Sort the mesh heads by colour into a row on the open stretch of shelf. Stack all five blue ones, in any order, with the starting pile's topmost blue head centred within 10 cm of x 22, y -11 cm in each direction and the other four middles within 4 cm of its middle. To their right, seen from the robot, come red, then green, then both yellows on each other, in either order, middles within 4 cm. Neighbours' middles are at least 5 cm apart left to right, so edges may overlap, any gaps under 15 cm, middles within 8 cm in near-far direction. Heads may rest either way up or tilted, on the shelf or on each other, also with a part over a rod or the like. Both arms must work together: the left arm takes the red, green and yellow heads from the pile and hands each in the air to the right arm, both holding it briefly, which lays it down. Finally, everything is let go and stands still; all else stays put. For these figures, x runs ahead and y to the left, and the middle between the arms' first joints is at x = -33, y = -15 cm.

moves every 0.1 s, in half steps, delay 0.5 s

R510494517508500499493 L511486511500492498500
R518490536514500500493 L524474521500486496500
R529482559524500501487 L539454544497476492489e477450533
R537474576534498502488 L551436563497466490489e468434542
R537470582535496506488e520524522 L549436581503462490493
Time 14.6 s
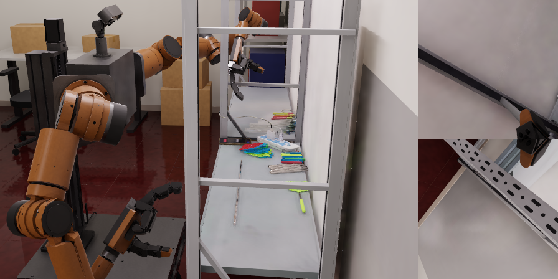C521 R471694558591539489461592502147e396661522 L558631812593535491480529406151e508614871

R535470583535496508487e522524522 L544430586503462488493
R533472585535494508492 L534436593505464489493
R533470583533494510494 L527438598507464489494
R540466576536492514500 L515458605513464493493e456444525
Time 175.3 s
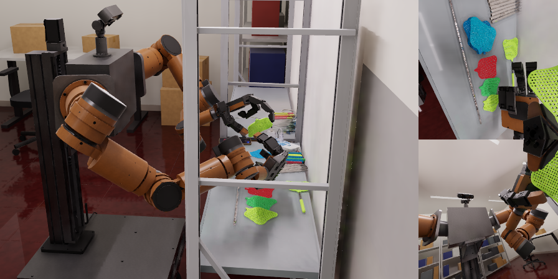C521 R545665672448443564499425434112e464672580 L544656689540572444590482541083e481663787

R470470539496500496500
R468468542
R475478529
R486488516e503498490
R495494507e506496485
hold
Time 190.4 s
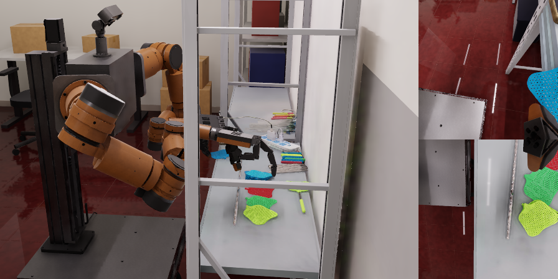C521 R534683651500600501431499572112e472659593 L507715777498599514572492569098e457686831

L500500500502502498500
L502502498504504496500
L502502498502502498494
L500500500500502498494
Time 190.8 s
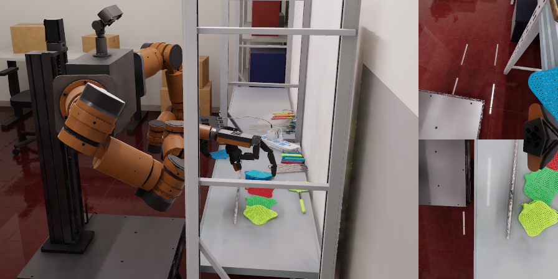C521 R534683651500600501431499572112e472659593 L507717777501599515571489569098e456686831

hold
hold
hold
L500500500500500500491
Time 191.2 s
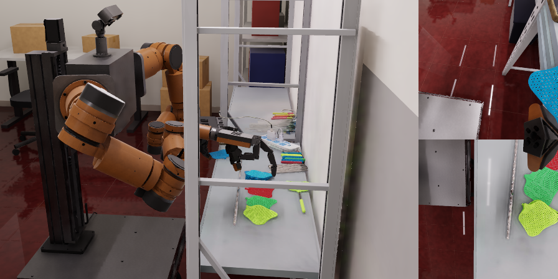C521 R534683651500600501431499572112e472659593 L508717777502599516572487568093e456686831

L500500500500500500491
hold
hold
hold
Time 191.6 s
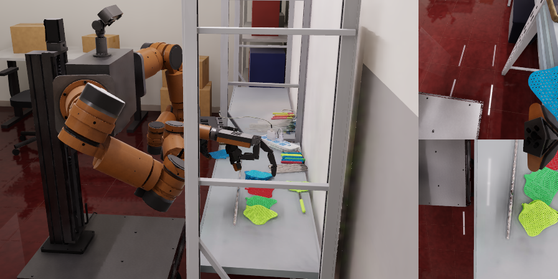C521 R534683651500600501431499572112e472659593 L508717777503599516572487568092e456686831

hold
hold
hold
hold
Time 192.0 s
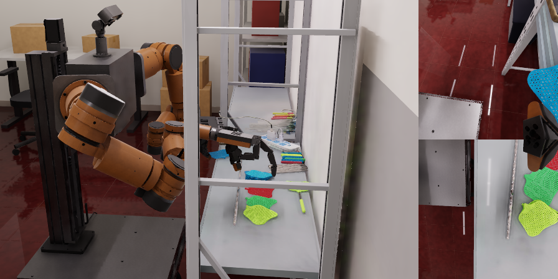C521 R534683651500600501431499572112e472659593 L508717777503599516573487568083e457685831

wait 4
L504494500
L506488499
L512482497
L517478494
L523476489
L527478485
L527480485
L525480487
L513490493
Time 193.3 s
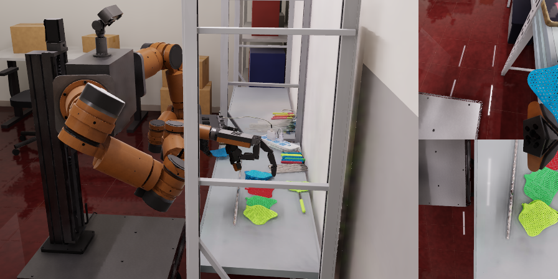C521 R534683651500600501431499572112e472659593 L510713776503599516573487567083e459685830

L502498498
hold
hold
L507490487
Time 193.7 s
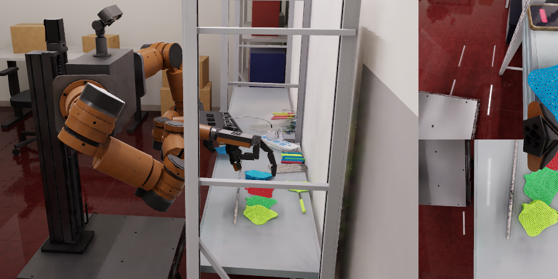C521 R534683651500600501431499572112e472659593 L516708773503599516573487567083e462684827

L512480477500502502500
L523472455498506502500
L531466436498508502500
L536474426498510502500
L539484419496512502500
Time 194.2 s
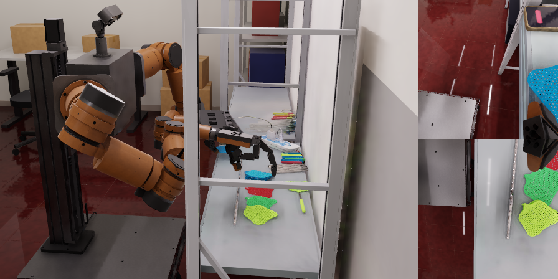C521 R534683651500600501431499572112e472659593 L516708772503599516573486567083e464684825

L541490419496512504500
L541496419496512504500
L541496419496512504500
L541498419498512504500
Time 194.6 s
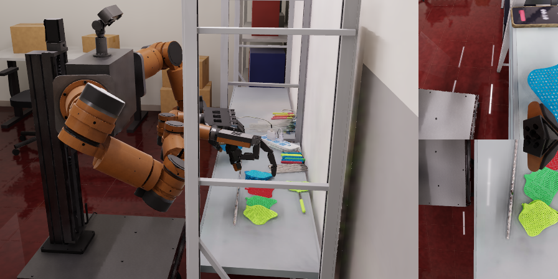C521 R534683651500600501431499572112e472659593 L524702757502599515578489562083e468681815

L541498419498512502500
L539498419496514504500
L539502419496512504500
L540508421498510502500e525464455
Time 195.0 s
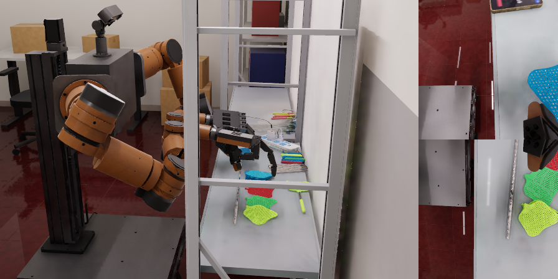C521 R534683651500600501431499572112e472659593 L532701741499599513583493555083e472678807

L530520442500508502500e518470466
L522528459
L512526477
L505516489
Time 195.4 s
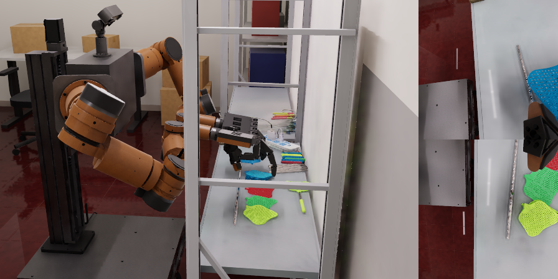C521 R534683651500600501431499572112e472659593 L542702721497599511589497546083e476672796

L502510496
hold
L498500498500502500526
L496500498500502500526
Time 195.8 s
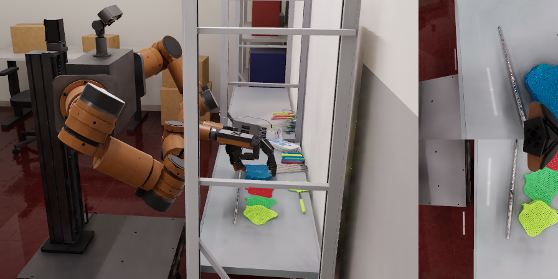C521 R534683651500600501431499572112e472659593 L546707713497599511590498543083e478668791

L496500500500500500506
hold
Le508494501
Le508494501
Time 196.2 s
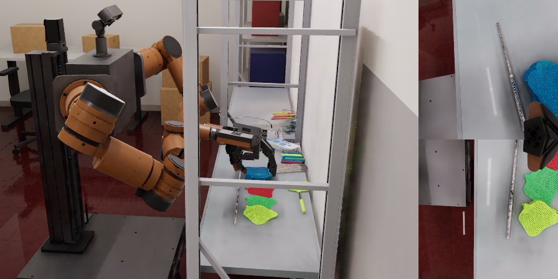C521 R534683651500600501431499572112e472659593 L546708712497599511590498543102e478668790

hold
hold
hold
hold
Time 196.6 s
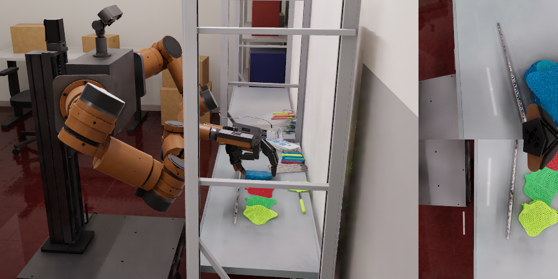C521 R534683651500600501431499572112e472659593 L545709712497599511590498543108e478668790

hold
hold
L500482500
L500464500
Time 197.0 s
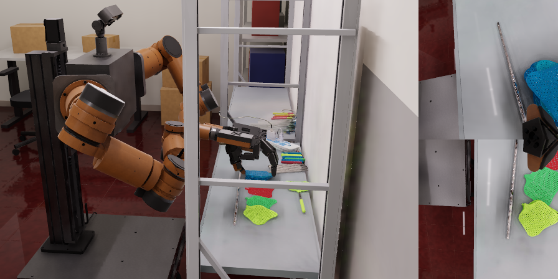C521 R534683651500600501431499572112e472659593 L545708712497599511590498543108e478667790

L487442513
L475422527
L462432536
L451442546
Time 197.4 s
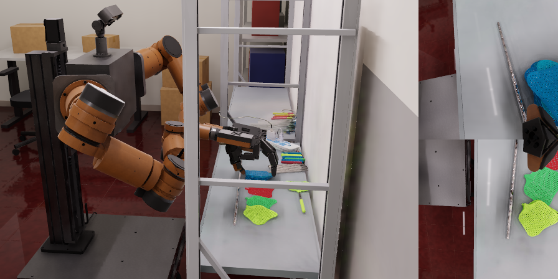C521 R534683651500600501431499572112e472659593 L545707712497599512590498543108e479667790

L463460534e512500519
L478476520e515494510
L489486511
hold
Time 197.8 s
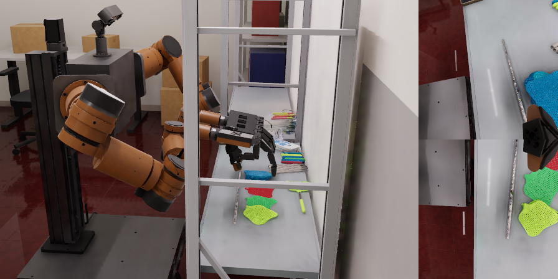C521 R534683651500600501431499572112e472659593 L538690719497599512590497543108e481667793

hold
hold
hold
hold
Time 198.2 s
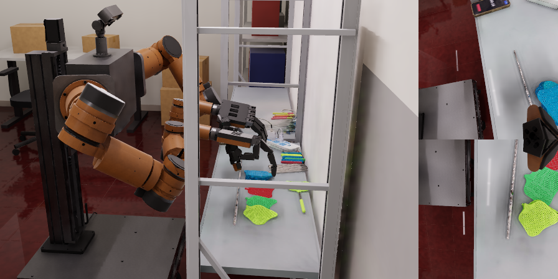C521 R534683651500600501431499572112e472659593 L534686724497599511590498543108e482668795

hold
hold
hold
hold
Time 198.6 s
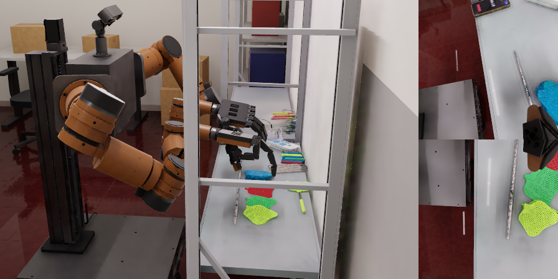C521 R534683651500600501431499572112e472659593 L534686724497599511590498543108e483668796

hold
hold
hold
hold
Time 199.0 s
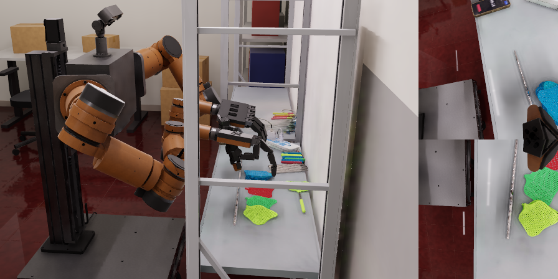C521 R534683651500600501431499572112e472659593 L534686724497599511590498543108e483668796

done
